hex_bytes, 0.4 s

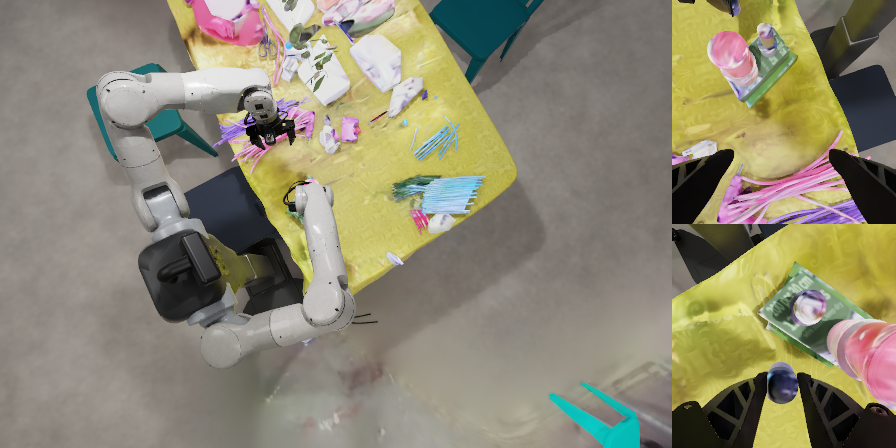R -53 1288 181, -3 100 -2, -3 2 100, 26. L -182 1187 391, 5 96 -27, -99 0 -17, 82. Camera 1429, 1 99 11, 100 -1 0

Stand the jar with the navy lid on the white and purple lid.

98E85972A7ED7AF6C0D2A800800800800800800000
